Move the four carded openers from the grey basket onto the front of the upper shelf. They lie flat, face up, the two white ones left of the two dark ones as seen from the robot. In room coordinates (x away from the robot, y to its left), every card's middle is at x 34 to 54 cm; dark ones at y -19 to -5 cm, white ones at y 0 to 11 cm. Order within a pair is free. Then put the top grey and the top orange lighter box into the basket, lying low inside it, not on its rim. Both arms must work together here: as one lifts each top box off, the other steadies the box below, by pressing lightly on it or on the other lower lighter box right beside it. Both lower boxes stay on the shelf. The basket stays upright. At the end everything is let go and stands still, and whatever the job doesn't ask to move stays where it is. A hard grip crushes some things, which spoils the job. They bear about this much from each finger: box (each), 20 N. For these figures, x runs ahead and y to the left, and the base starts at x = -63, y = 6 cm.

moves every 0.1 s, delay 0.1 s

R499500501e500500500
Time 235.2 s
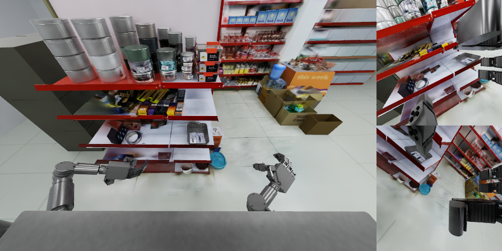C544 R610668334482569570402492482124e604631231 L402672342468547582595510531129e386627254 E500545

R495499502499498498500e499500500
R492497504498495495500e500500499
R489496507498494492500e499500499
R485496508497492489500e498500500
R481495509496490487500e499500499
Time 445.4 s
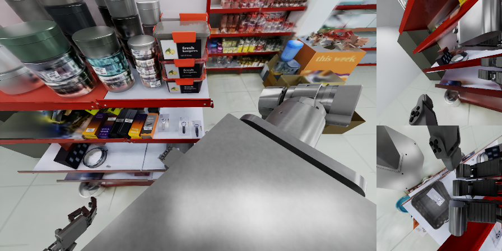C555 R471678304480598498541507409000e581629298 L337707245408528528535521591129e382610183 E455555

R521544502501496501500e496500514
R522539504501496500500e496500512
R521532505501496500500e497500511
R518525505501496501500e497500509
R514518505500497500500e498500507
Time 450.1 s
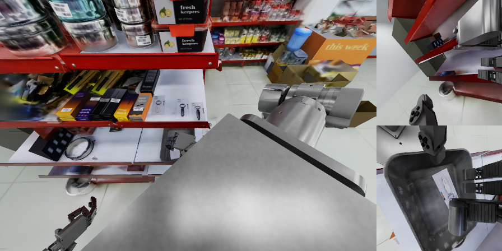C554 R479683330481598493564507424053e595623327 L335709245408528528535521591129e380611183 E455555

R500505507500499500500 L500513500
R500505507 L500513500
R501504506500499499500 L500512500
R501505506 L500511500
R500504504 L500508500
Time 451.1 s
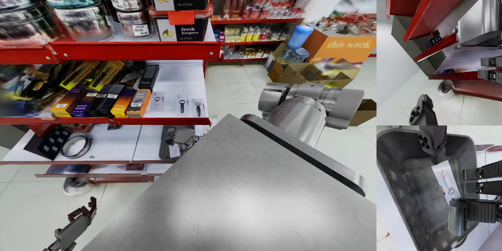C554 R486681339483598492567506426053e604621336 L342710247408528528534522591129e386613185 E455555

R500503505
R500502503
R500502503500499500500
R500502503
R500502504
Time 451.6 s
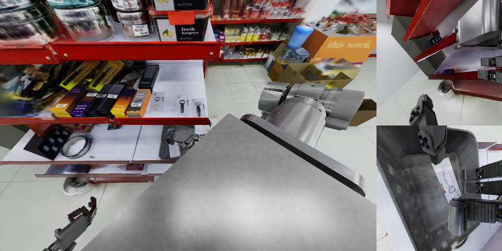C554 R486682341484598491568505426053e603620338 L342710247408528528534522591129e386613185 E455555

R500502503
R500502503500499500500
R500502502
R500501503
R500501502
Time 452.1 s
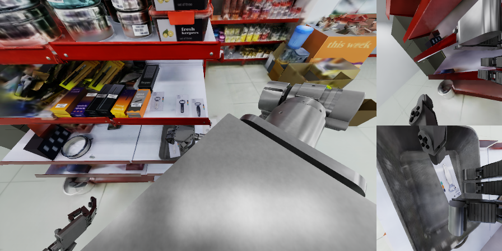C554 R486682343484598491568505427053e602620340 L342710247408528528534522591129e386613185 E455555

R500502502
R500502502500499499500
R500501502
R500501503
R500502502
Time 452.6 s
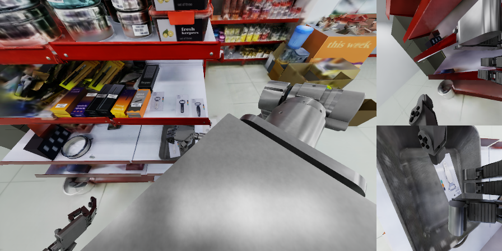C554 R486683344484598491569505428053e602619341 L342711247408528528534522591129e386613185 E455555

R500502502
R500502502
hold
hold
hold
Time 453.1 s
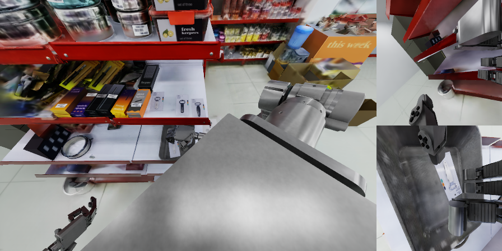C554 R486684345485598491569504428053e601619342 L342711247408528528534522591129e386613185 E455555

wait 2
R500502506499499499500
R500504511499499498500
R500505514500499497500
R500505513499499497500
R500505513500499497500
R499505513500499497500
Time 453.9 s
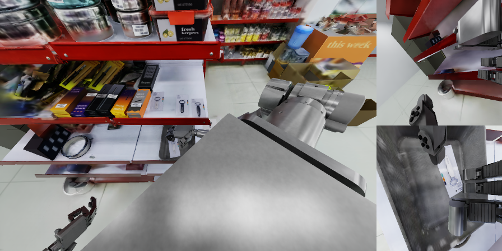C554 R486685350489599489571500429053e599616347 L342711247408528528534522591129e386613185 E455555

R499505513
R500505514499500498500
R500505513499499497500
R499505513500499497500
R500505514500499497500
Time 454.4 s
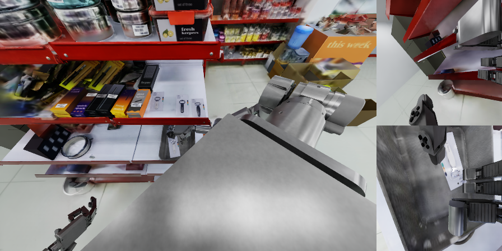C554 R486688358494599487571496430053e596614352 L342711247408528528534522591129e386613185 E455555

R500504513499499497500
R500505513500499497500
R499506513501498497500
R499506513501497496500
R499505513500497496500
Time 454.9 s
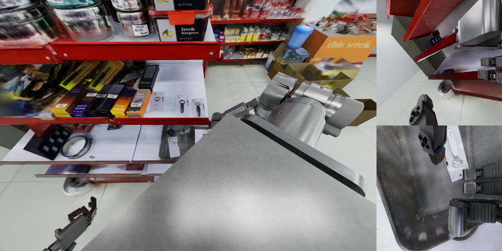C554 R486691364500599487573491432053e592610357 L342711247408528528534522591129e387613185 E455555

R499505514500497497500
R499506514501497497500e491496506
R499505512501497496500e493498504
R500509507502497495500
R499513505504496494500
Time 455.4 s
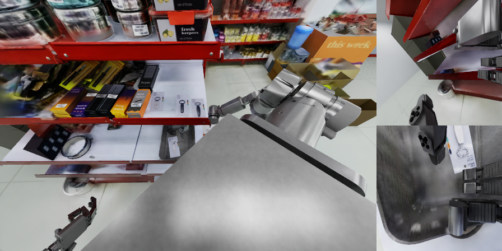C554 R486694370508599487576485436053e587607362 L342711247408528528534522591129e387613185 E455555

R498509502503497496500
R499506499
R500506499
R500504495
R500501490
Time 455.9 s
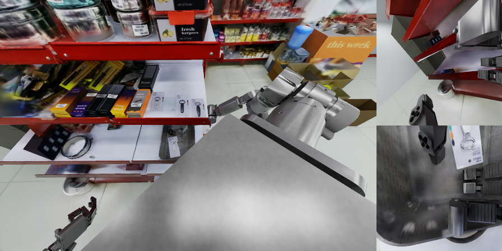C554 R485697371513599491577485438053e584607362 L342711247408528528534522591129e387613185 E455555

R500501488
R501502488
R500501488
R500501488
R501501489
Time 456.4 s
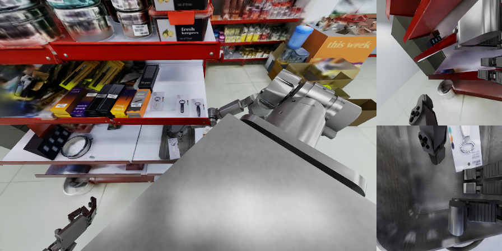C554 R485697366512599492577485438053e586610359 L342711247408528528534522591129e387613185 E455555

R501501490
R500501489
R500500489
R500500487
R500501487
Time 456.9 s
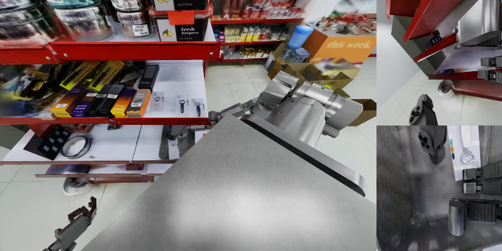C554 R485697360513599492577485438053e589613355 L342711247408528528534522591129e387613185 E455555

R501501492
R500501493
R500501490
R500501491
R500501491
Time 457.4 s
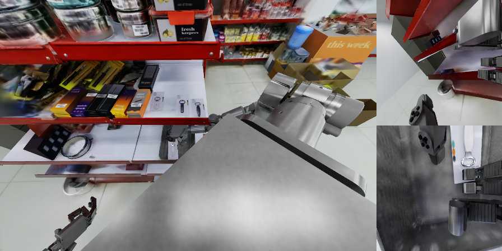C554 R485697357513599494577486438053e591615352 L342711247408528528534522591129e387613185 E455555

R500501490
R500501490
R500500500500500500500
R500500500500500500500
R502503495
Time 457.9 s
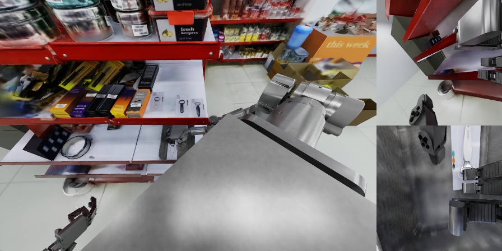C554 R485697354512599492577485438053e591616350 L342711247408528528534522591129e387613185 E455555

R501502496
hold
hold
R500497501
R500493503498501500500
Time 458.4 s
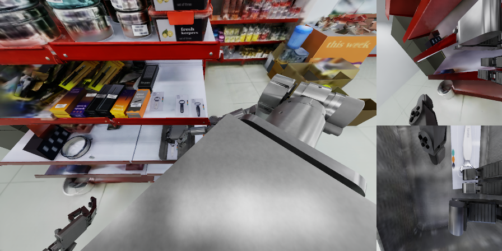C554 R485697354513599492577485438053e592616350 L342711247408528528534522591129e387613185 E455555

R501495508
R501499512
R500500514
R499500515
R500500515
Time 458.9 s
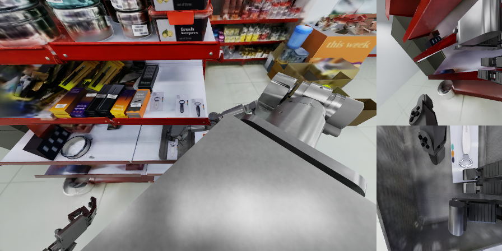C554 R485695358513599489576483437053e591613354 L342711247408528528534522591129e387613185 E455555

R500500514
R500500509
R500502508
R500504509
R500504510
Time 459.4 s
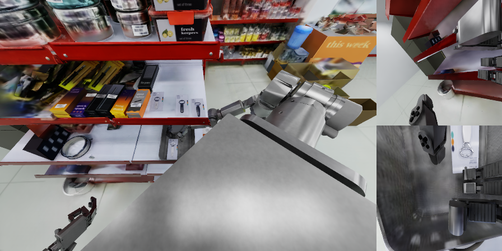C554 R485696364513599489576483438053e588610359 L342711247408528528534522591129e387613185 E455555

R500503508
R500504504
R500505501
R500505501
R499504500
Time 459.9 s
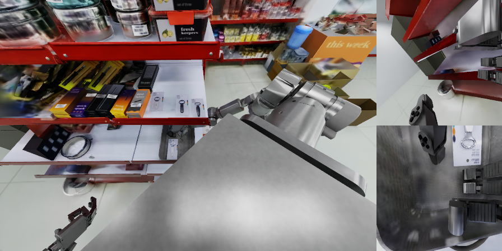C554 R485697367512599490576484437053e586609360 L342711247408528528534522591129e387613185 E455555

R500502497
R500501495
R500501496
R501501496
R501501495
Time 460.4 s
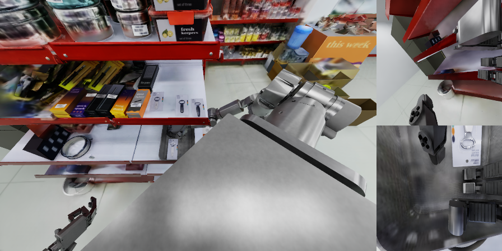C554 R485698367512599491576485437052e586610359 L342711247408528528534522591129e387613185 E455555

R500501496
R500501497
R500501496
R500501496
R501501497
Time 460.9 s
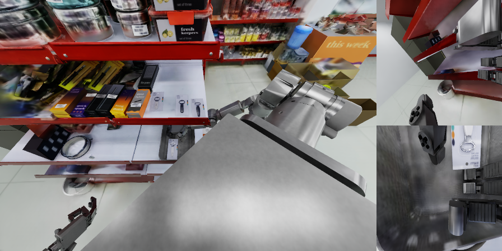C554 R485698365512599491576485437053e587611358 L342711247408528528534522591129e387613185 E455555

R501501497
R500501497
R500502497
R500502496
R501501496
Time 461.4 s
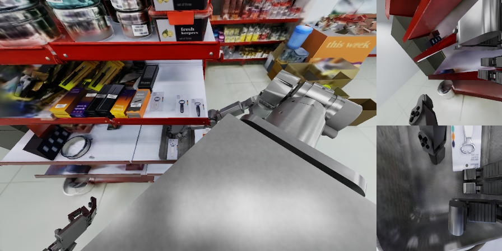C554 R485698364512599492576485437053e587611358 L342711247408528528534522591129e387613185 E455555

R501501497
R500501498
R500501497
R501501496
R500501496
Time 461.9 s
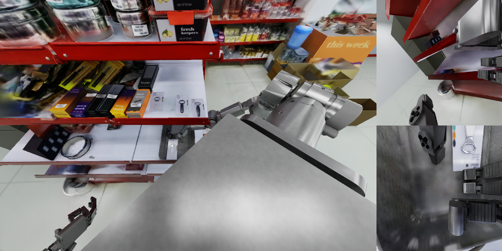C554 R485697364512599492576485437053e588612357 L342711247408528528534522591129e387613185 E455555

R500502496
R501502496
R500501497
R500501498
R500501498
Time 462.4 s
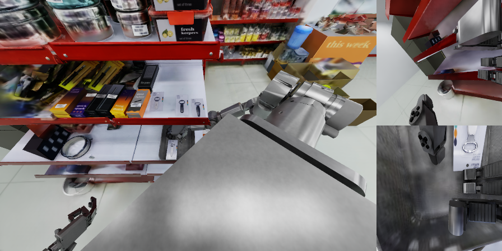C554 R485698362512599492576485437053e588612356 L342711247408528528534522591129e387613185 E455555

R501501498
R501501499
hold
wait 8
R500501496
R500501494
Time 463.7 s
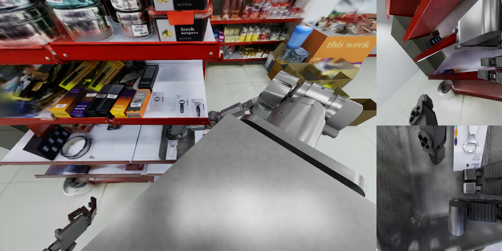C554 R485697362512599491576485437053e588613356 L342711247408528528534522591129e387613185 E455555

R501501492
R501501491
R500501490
R500501489
R501501489
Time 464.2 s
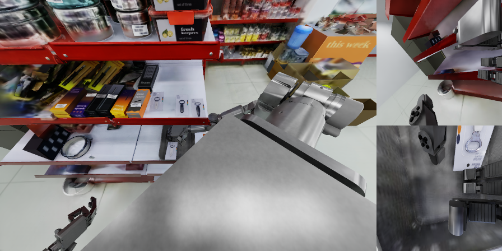C554 R485697358512599492577485437053e590615353 L342711247408528528534522591129e387613185 E455555

R501501490
R500501494
R500501494
R500501493
R500501493
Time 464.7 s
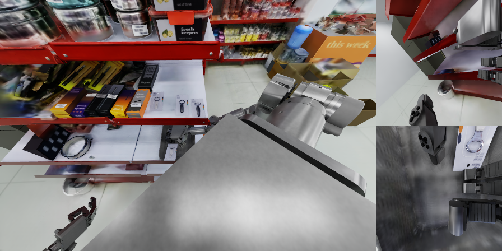C554 R485697354512599491577485437053e591617350 L342711247408528528534522591129e387613185 E455555

R501501493
R501501494
R500502494
R500501495
R500501497
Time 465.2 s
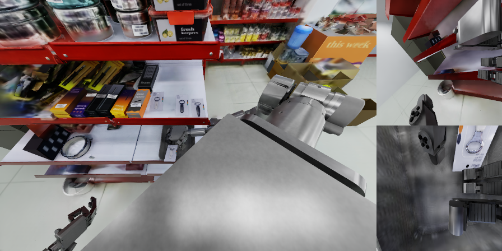C554 R485697351512599491576485437053e592618348 L342711247408528528534522591129e387613185 E455555

R501501497
R501501496
R500501496
R500501497
R501501496
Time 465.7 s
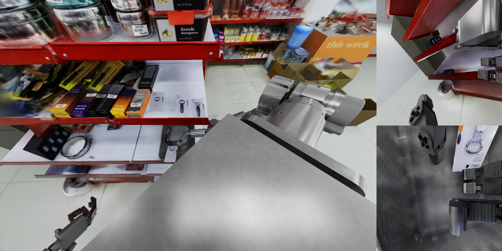C554 R485697350512599491576485437053e593619346 L342711247408528528534522591129e387613185 E455555

R501501497
R500501497
R500501497
R500501496
R500501497
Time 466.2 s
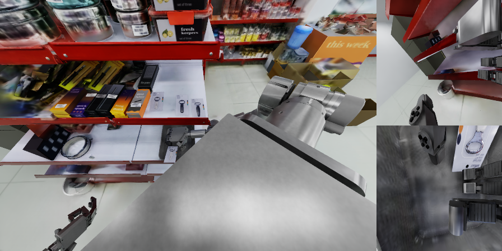C554 R485697349512599491576485437053e593620345 L342711247408528528534522591129e387613185 E455555

R501502497
R501501497
R500501496
R500502497
R500501498
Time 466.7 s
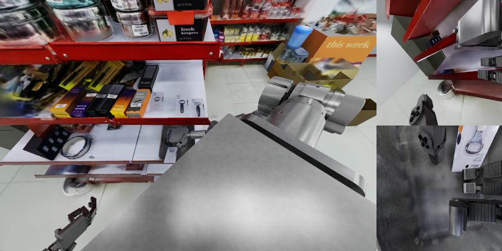C554 R485697348512599491576485437053e593620344 L342711247408528528534522591129e387613185 E455555

hold
hold
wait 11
R501501501500500500486
R501500502500500500486
R501500502500500500506
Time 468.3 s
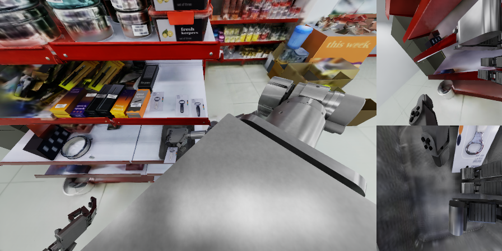C554 R485698347512599490576484437037e593620344 L342711247408528528534522591129e387613185 E455555

R500498504
R500497505
R500497505
R500493502499503503500
R501488499498505506500
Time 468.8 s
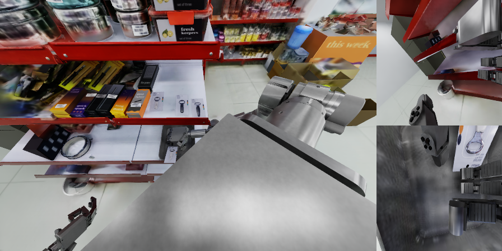C554 R485696349512599490576485437037e594620344 L342711247408528528534522591129e387613185 E455555

R502493498499503504500
R501493498499504504500
R501488498498506506500
R501492497498504504500
R500495494500503503500
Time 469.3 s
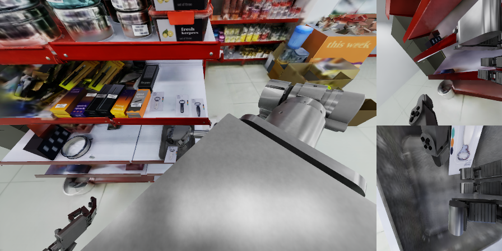C554 R486691347501599487572490431038e599621339 L342711247408528528534522591129e387613185 E455555

R498492491501504503500
R497491490500504503500
R497491489500504504500
R499494492501503503500
R499494492500503503500
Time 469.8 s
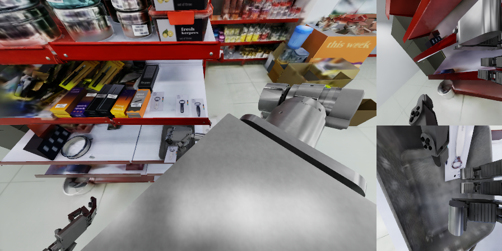C554 R485686343495599488567495426038e602624329 L342711247408528528534522591129e387613185 E455555

R498492491501504503500
R497492490501504503500
R497492489500504504500
R498493492500503503500
R498495491502503502500
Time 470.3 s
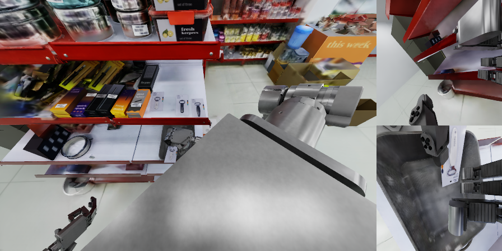C554 R484682338488599490563500422038e603627318 L342711247408528528534522591129e387613185 E455555

R497496488504504502500
R497497487504505502500
R497496487503505502500
R497496487503504502500
R497496487504504503500
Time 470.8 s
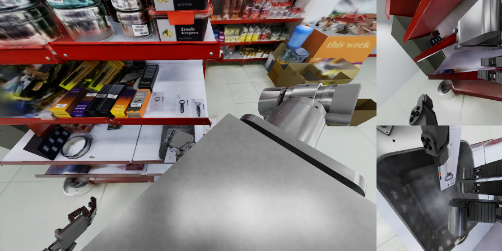C554 R482679333484599498556508417038e601628307 L342711247408528528534522591129e387613185 E455555

R498496487504504503500
R498497489503503502500
R497497490503503501500
R498497491503503501500
R498497492502503502500e496502501
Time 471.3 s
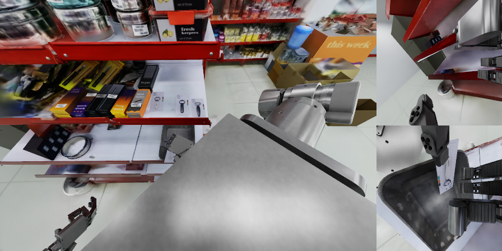C554 R481677326480598506550516415038e599629298 L342711247408528528534522591129e387613185 E455555

R498498494e496503506
R499499495501502501500
R499499495502502501500
R498498494502502501500
R499499495
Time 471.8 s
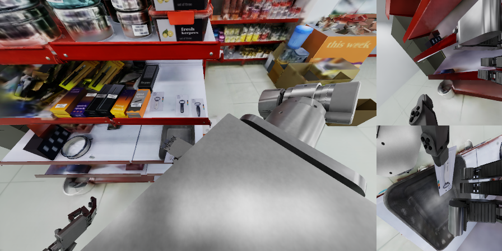C554 R480676323478597510546520413038e597630297 L342711247408528528534522591129e387613185 E455555

R499499495501501501500e497502505
R499499496502501501500e496503506
R499499497501501501500
R499499497501501501500
R499499497
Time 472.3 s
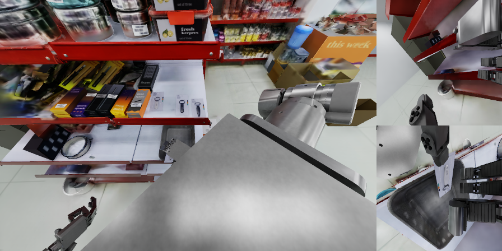C554 R480676321477596513544522413038e595630297 L342711247408528528534522591129e387613185 E455555

R500500497501501500500
R500500498
R499499498501501501500e496502505
R499499498e496502506
R500500498
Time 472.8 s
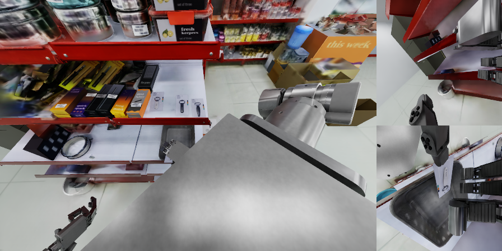C554 R479675319476596515542524413038e593630296 L342711247408528528534522591129e387613185 E455555

R500500498501501500500
R499500498
R499500498
R500499498500501501500
R500499498
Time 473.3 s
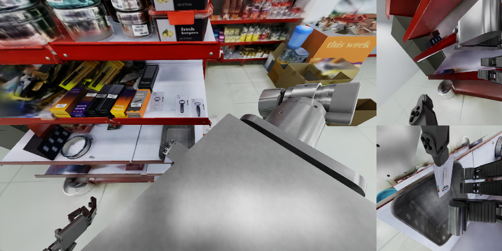C554 R479675319476596517541525412038e593631296 L342711247408528528534522591129e387613185 E455555

R499500498501501500500e496502505
R500500498e496502506
hold
hold
hold
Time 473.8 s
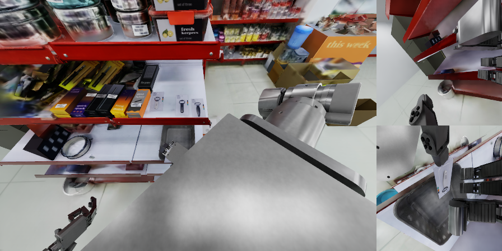C554 R479674317476595517540526412038e590631295 L342711247408528528534522591129e387613185 E455555

hold
R499502498503505501500
R498504496506510501500
R498503495506511501500
R498502495506511501500
R497502496506511501500e463499491
R497503495506511501500e456498495
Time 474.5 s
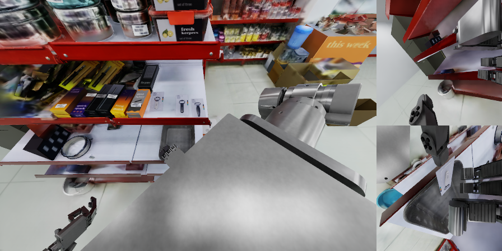C554 R478676315479593531524536410038e579631287 L342711247408528528534522591129e387613185 E455555

R498507497503507501500
R498509497
R499509497
R500509497
R499507498e486500508
